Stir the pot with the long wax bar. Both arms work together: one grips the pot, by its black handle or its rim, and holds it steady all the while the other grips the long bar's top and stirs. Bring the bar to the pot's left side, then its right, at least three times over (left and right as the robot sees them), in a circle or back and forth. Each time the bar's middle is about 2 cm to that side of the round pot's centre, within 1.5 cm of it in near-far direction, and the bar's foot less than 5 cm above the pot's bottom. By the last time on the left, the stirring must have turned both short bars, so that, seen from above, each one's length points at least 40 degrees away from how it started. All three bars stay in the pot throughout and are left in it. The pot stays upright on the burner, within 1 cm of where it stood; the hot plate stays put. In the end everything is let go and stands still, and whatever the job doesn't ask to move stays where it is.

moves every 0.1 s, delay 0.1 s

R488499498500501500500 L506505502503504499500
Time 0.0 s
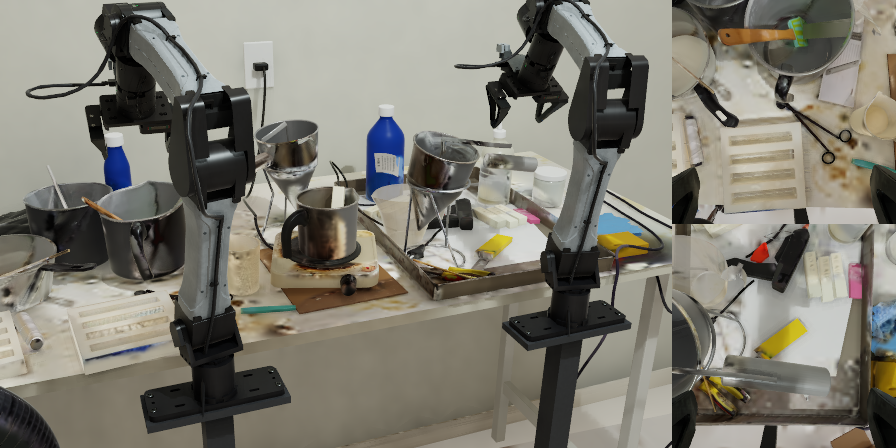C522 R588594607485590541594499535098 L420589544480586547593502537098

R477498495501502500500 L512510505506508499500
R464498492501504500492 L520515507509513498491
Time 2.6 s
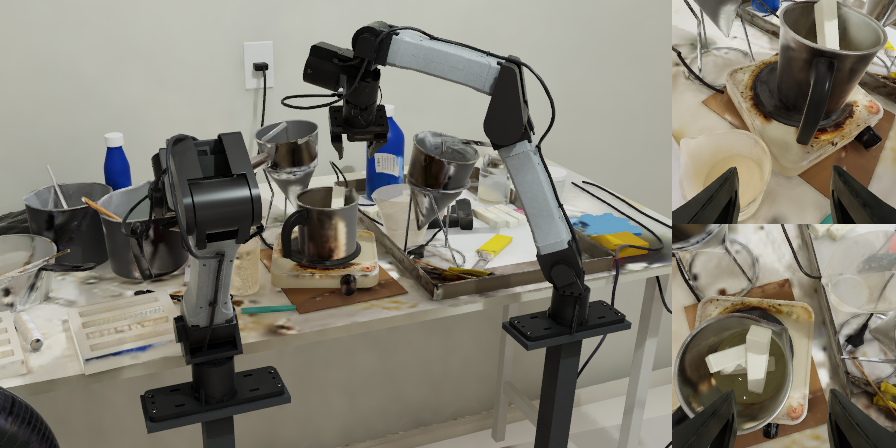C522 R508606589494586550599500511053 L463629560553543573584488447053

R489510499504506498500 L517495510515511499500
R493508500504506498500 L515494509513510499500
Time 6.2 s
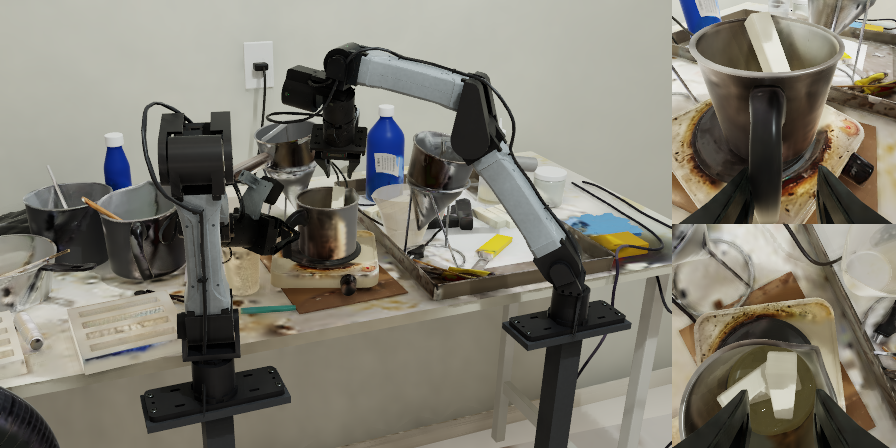C522 R502617596501590544600504491038 L481635569570530565569496427036

R501512504493502503500 L501492515504497501500
R501513505493503503500 L501492515504497501500
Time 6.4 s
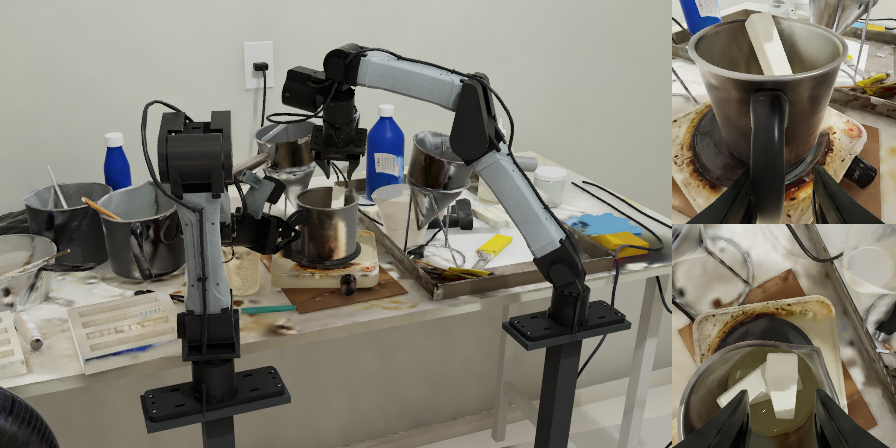C522 R502618596501590543599504490038 L481635570570530565569495427034

R501511505494503503500 L501491514504498501500
R499508503495502503500 L499490513504498501500
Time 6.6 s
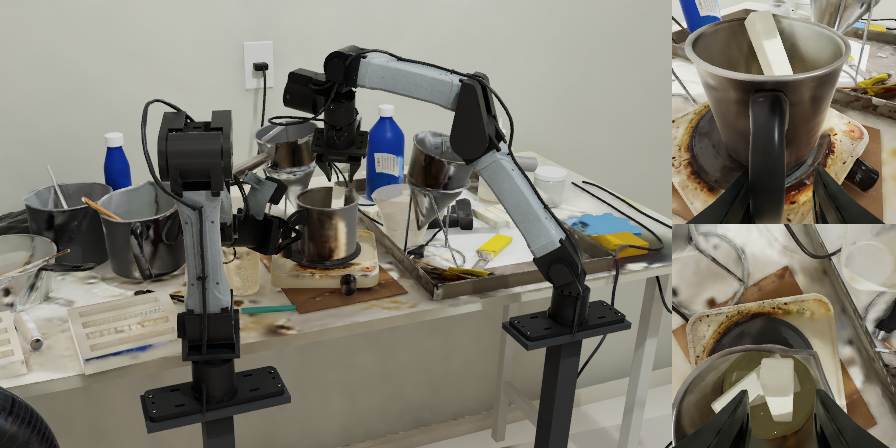C522 R503619597501591541599504489038 L482636571570530565569495428034

R499508501496501502500 L498490512504498502500
R499507500496500502500 L497490510504497502500
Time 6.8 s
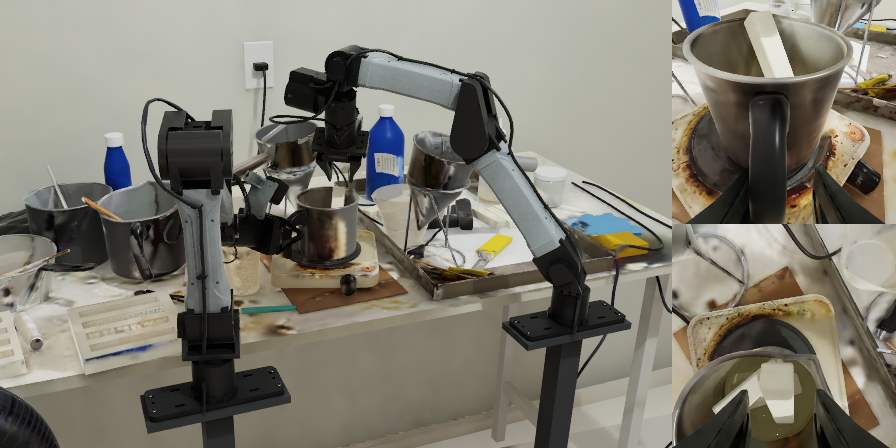C522 R503619598501592540599505488038 L482636571570530565569495428034

R499507500496500501500 L497490510504498502500
R499506500497500501500 L497491509504498501500
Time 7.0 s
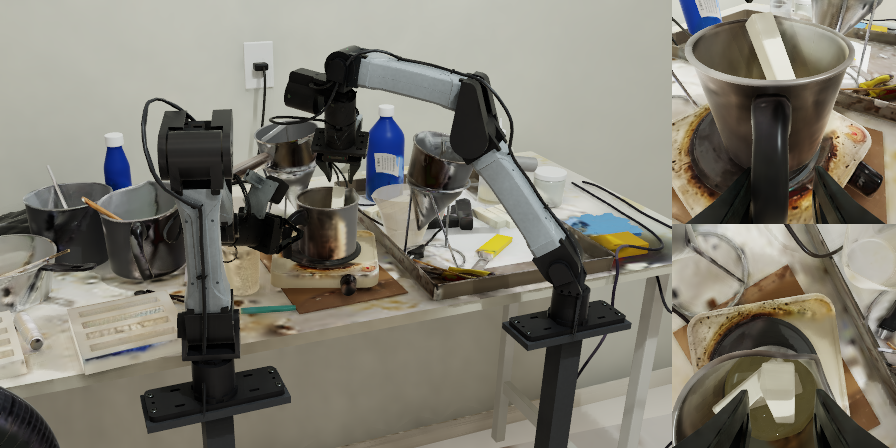C522 R503620597501592539599505488038 L482636571570530565569496428034

R499505500497501502500 L497490509504498501500
R500505501 L498492508503498501500
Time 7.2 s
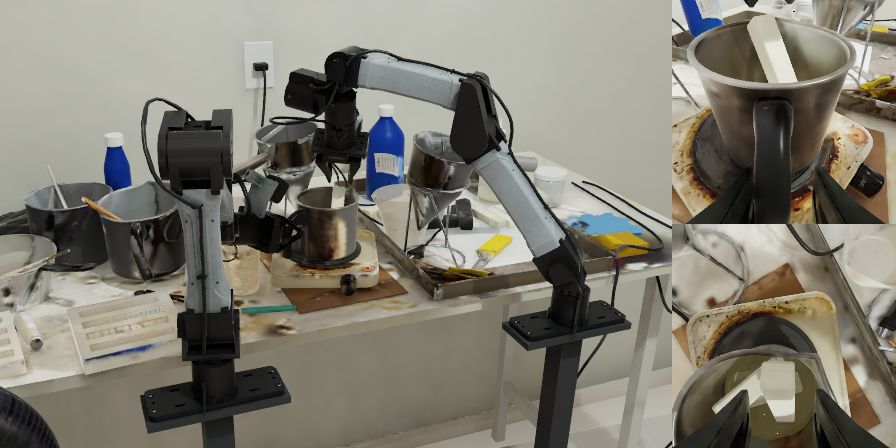C522 R503620597500592538599505487038 L482635572570529566569497428034

R500503500 L498495505
L499498502
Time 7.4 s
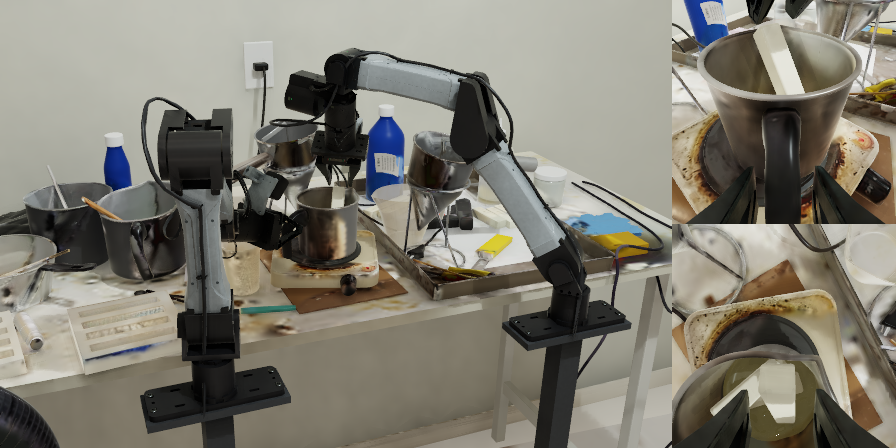C522 R503622598500593537599505487038 L482634573569529567570498429034

R499497499
R500497499
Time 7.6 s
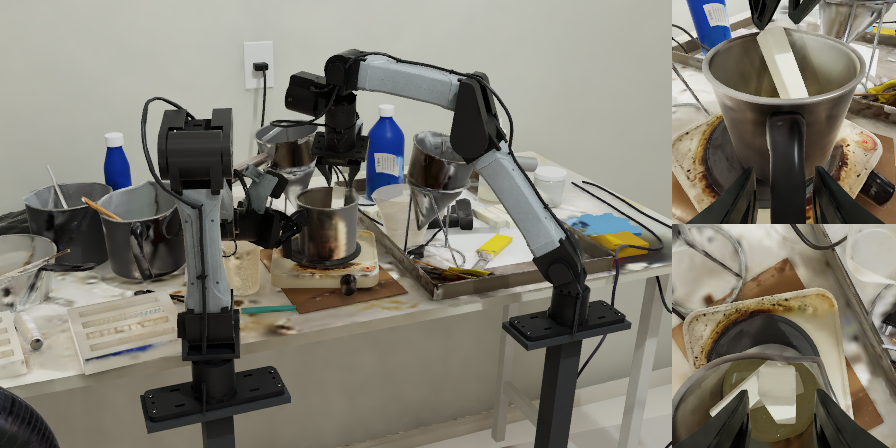C522 R503622598500593537599505487038 L482633574568529567570499429034

R500497499
R501497499
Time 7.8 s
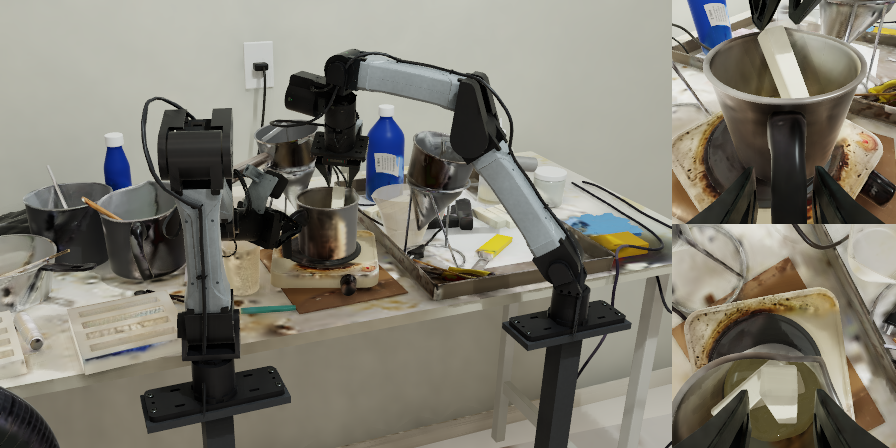C522 R503622598500593536599505486038 L482634574568529567571499429034

R501497499
R501497499
R501496500
R501496500
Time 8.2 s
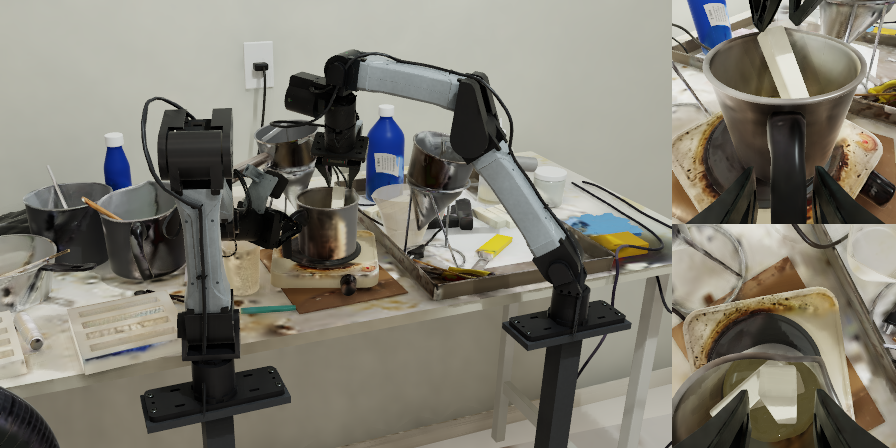C522 R503622598500593536599505486038 L482633574568529567571499429034

R501496500
R499498502500499499500 L500500500500500500466
R498500503500498498500 L500500500500500500466
